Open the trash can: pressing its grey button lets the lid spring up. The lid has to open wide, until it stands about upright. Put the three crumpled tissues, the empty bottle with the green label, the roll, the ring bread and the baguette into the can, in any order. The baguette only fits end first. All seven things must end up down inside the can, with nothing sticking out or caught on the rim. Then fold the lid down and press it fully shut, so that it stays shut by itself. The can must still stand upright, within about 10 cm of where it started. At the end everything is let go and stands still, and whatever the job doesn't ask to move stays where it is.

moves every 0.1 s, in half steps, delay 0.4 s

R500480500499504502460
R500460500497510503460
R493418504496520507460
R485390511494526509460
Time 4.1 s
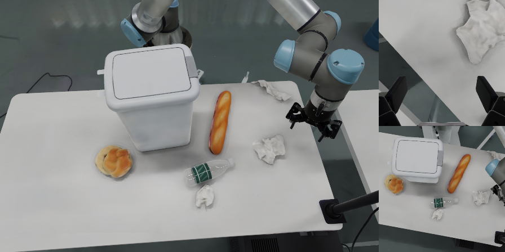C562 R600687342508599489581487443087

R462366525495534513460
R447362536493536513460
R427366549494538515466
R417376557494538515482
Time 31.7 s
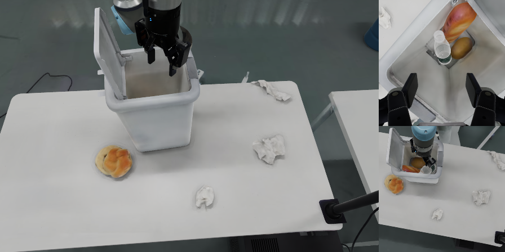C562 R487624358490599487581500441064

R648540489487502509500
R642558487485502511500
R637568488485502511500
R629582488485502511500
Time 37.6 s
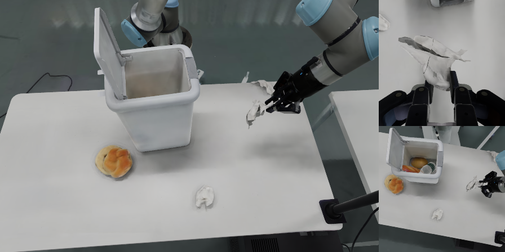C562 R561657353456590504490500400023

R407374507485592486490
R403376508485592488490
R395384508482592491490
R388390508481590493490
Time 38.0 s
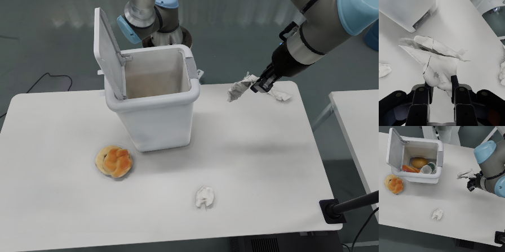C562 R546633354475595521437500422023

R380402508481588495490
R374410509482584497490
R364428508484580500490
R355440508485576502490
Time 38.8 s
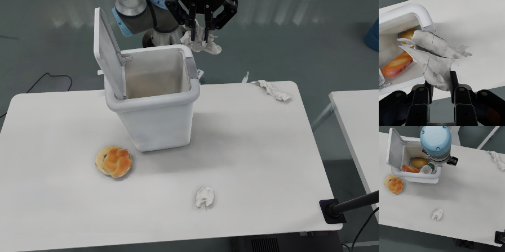C562 R505596357503600509403501523023

R460600504498516501490
R479614503498508501490
R496626501
R498626501
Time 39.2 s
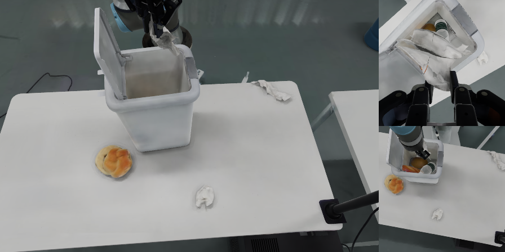C562 R482597358502600501416501554023

R498624506
R497622512
R497618518
R497616518
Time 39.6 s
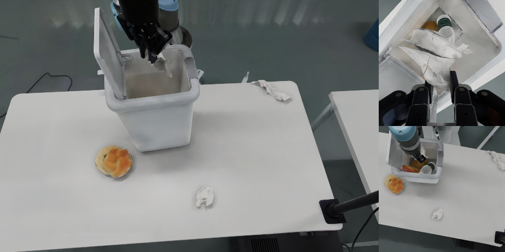C562 R478618358501600499419501558023

R498614516
R497616510
R499606504
R499598502
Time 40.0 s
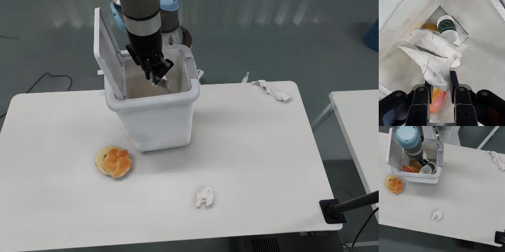C562 R478641361501600499419501558023

R500570500
R500552500
R500536500
R499534502
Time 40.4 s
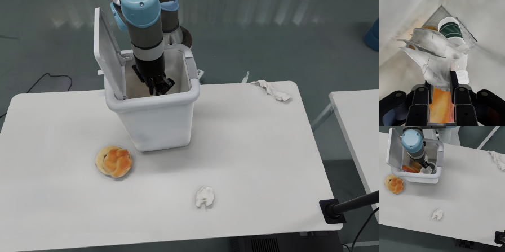C562 R478661362501600499419501558023

R500530500
R500528500
R500518500502500501527
R499508502502500501527
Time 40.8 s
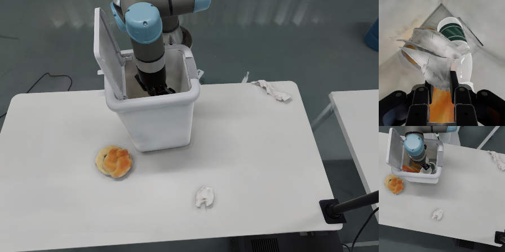C562 R478670362501600499419501558023

R500500500500500500527
R500500500498500499520
R500500500498500499506
hold
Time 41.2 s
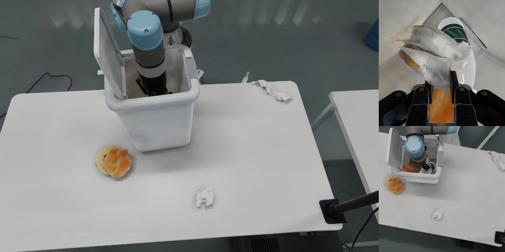C562 R478674362501600500419501558027

hold
hold
hold
hold
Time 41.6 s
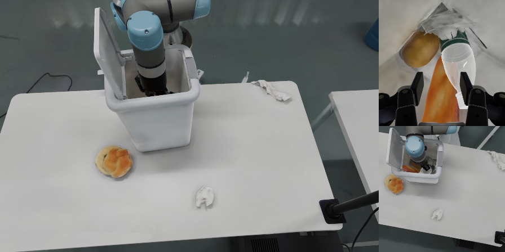C562 R478675362501600499419501558050

hold
hold
hold
hold
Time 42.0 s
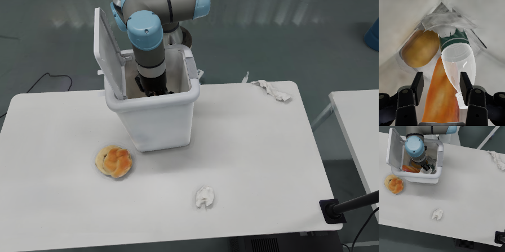C562 R478675362501600499419501558050

hold
hold
hold
hold
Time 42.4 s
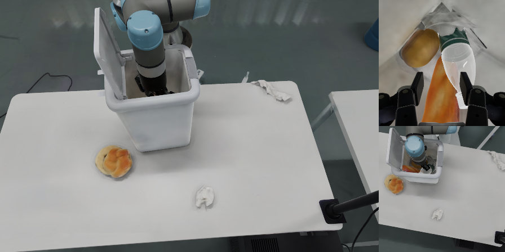C562 R478675362501600499419501558050

hold
hold
hold
hold
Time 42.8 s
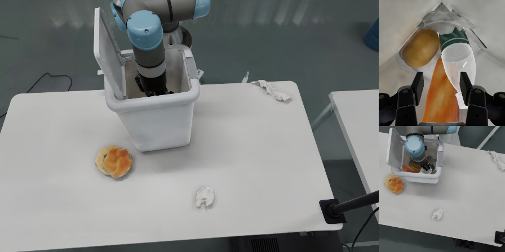C562 R478675362501600499419501558050

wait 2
R500480500
R500458500
R501416498
R501390498
R501364498
R500358500
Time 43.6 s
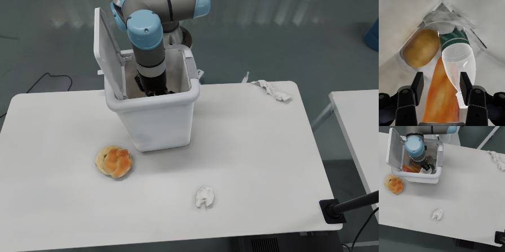C562 R478673362501600499419501558050

R501354498
R499356498
R496362474500512500460
R494366453500522500460
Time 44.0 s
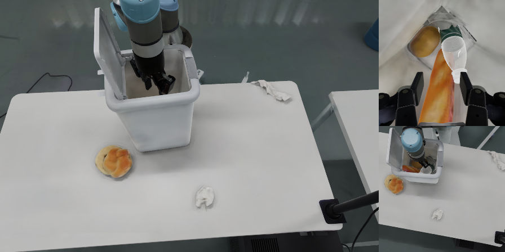C562 R478653362501600499419501558050

R490384413502542501460
R486400387502552501467
R481416365501564498483
R480420363501564498490
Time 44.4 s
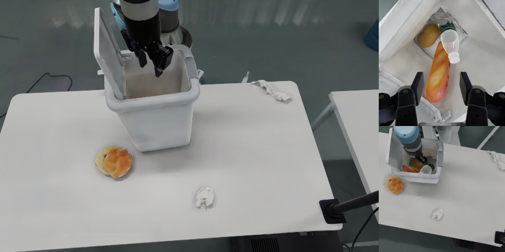C562 R478627360501600499421501561041

R469440374504564491500
R458458384508560486500
R433500417510552470500
R420528440511542459500
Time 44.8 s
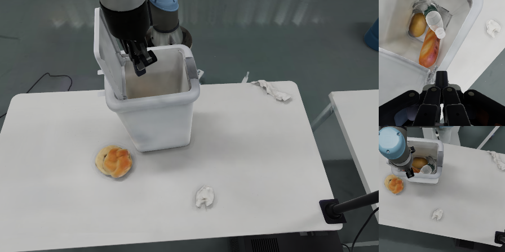C562 R475608339501600499445501584000

R400572480510530445500
R393590497510522438500
R386608518507516434500
R390606519506514436500
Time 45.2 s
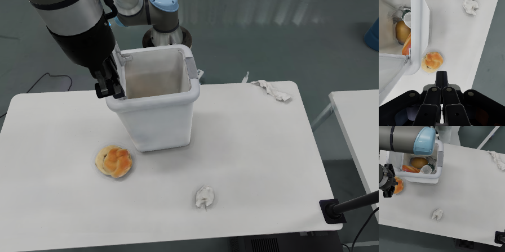C562 R467602320513599502479501598000

R399618523502516443500
R405624523501518447500
R419634527499524456500
R428638525499526463500
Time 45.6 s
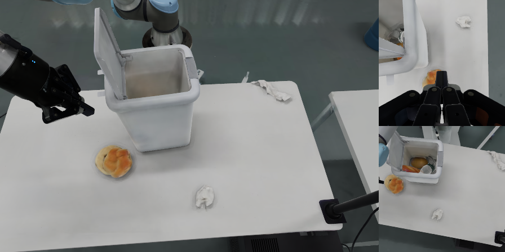C562 R448618320550586503493501600000

R447646530498530475500
R456648528497532481500
R474654530499534489500
R481652526500536494500
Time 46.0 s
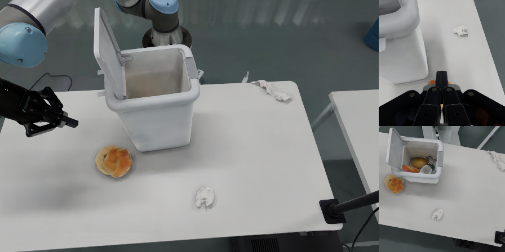C562 R431641324575566495506500600000

R499642520501528498500
R507628512500522500500
R520614501500512500500
R526608496501508498500
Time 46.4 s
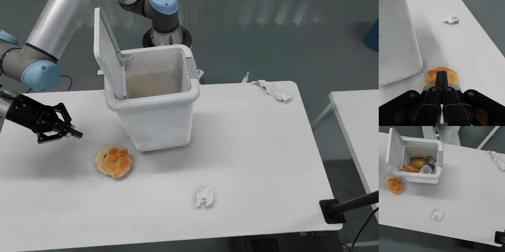C562 R424672330579557477528500596000

R525580492
R520560495
R511528497
R504514499
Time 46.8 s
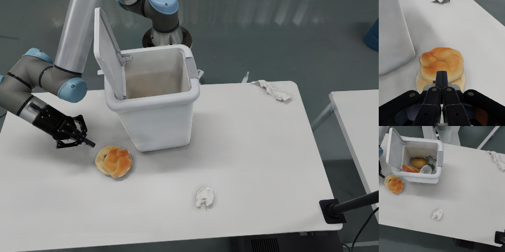C562 R426691331576557468538500592000

hold
hold
R502514499
R507528498
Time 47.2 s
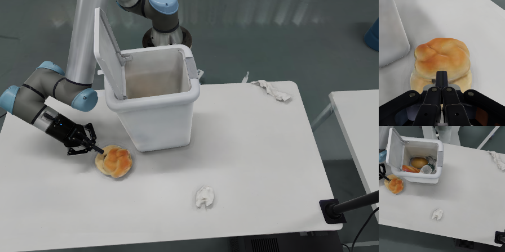C562 R429701330576557468539500592000

R507532498
R504528501
R500522500
R500522500
R500514500
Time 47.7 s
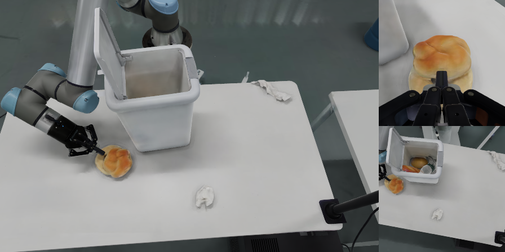C562 R429704330576557468539500592000

R500506500
hold
hold
hold
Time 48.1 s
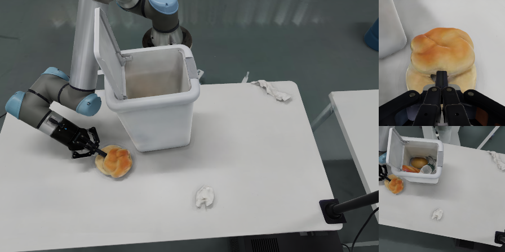C562 R430708330576557468539500592000

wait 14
R491502504
R482502508
R473502509
R472502511
R475502510
R480502507
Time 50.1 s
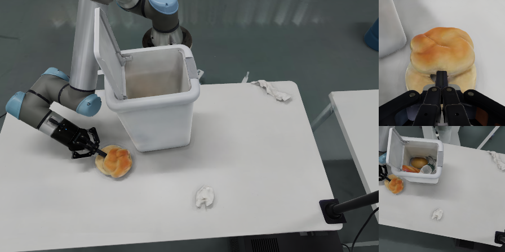C562 R429708330576556468539500592000

R480502505
R482504508
R482504508
R483502508
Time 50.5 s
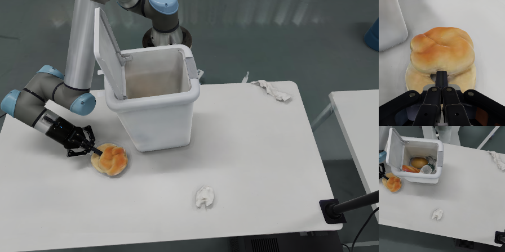C562 R425708332576556468539500592000

R484502506
R486502505
R486502505
R488502505
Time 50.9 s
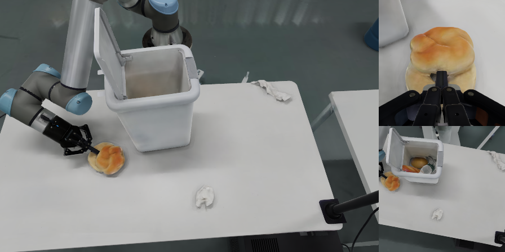C562 R422708333576556468539500592000

R488502505
R489502503
R489502503
R491502504
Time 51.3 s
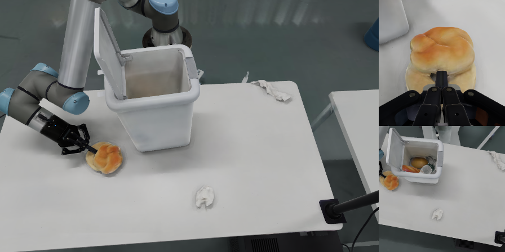C562 R420708333576556468539500592000

R491502504
R491502502
R491502502
R493502502
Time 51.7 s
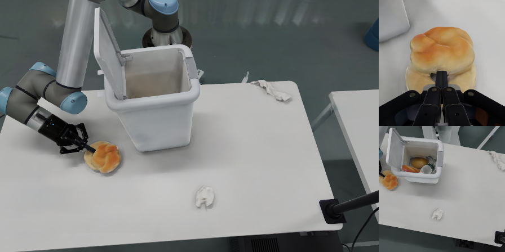C562 R419708334576556468539500592000

R493502502
R493504502
R493504502
R493502504
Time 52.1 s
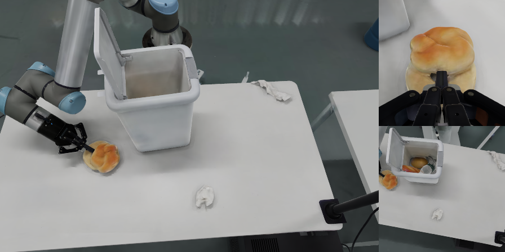C562 R418708334576556468539500592000

R491502504
R491502504
R491502504
R495502503
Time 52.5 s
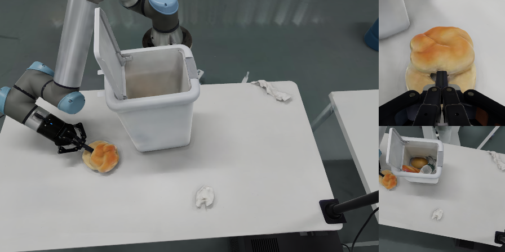C562 R417708334576556468539500592000

R496502501
hold
hold
R500500500
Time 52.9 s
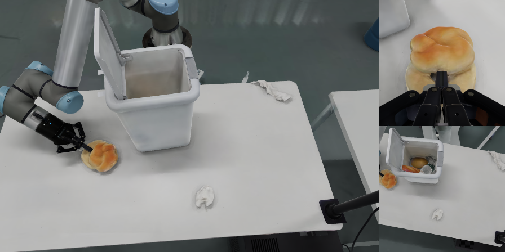C562 R416708335576556468539500592000

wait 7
R489500503
R480500507
R468500510
R468502512
R466502512
R472502511
R473500509
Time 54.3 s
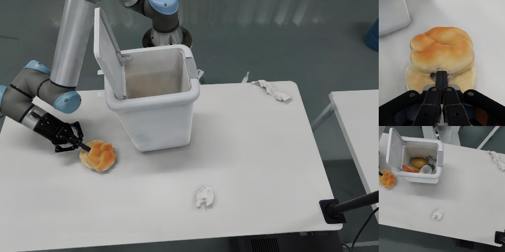C562 R414708336576557468539500592000

R471502509
R466502510
R468504512
R470504511
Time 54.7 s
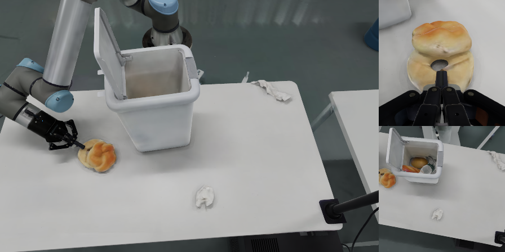C562 R408708338576557468539500592000

R471504509
R469504508
R468504510
R468506510
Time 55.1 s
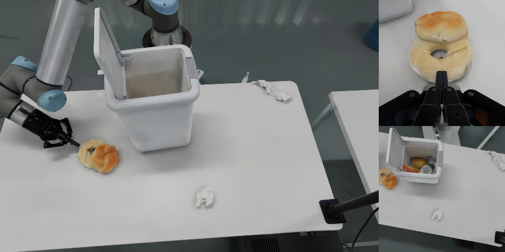C562 R403708340576557468539500592000

R470504511
R470504511
R470504511
R468504510
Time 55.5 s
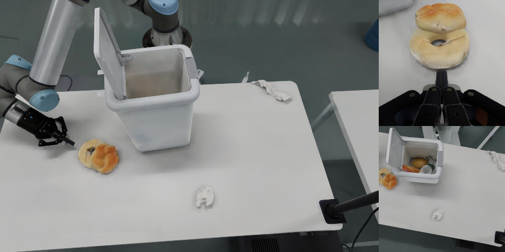C562 R398709341576557468539500592000

R468504510
R471504509
R471506509
R468504510
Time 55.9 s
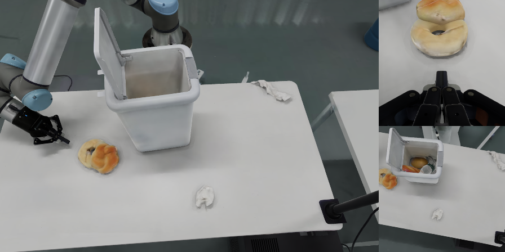C562 R392710343576557468539500592000

R466504512
R468504512
R471506509
R471504509
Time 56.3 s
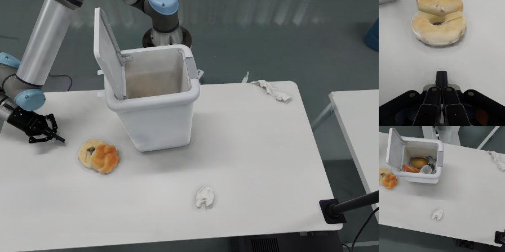C562 R387711345576557468539500592000

R470504511
R468504512
R468504510
R471504509
